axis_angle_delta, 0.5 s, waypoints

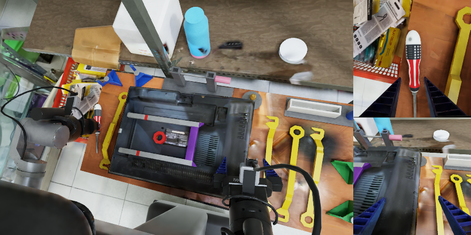R 241 -216 146, 80 12 -59, 13 -99 -4, 103. L 291 347 31, 32 8 -94, 21 -98 -1, 46. Camera 179 -173 854, 22 23 -95, 18 -96 -20

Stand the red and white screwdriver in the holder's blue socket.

left position: 0.6 -0.1 -1.5; rotation: -0.57 -0.30 0.77 0.3; gripper: 4.5
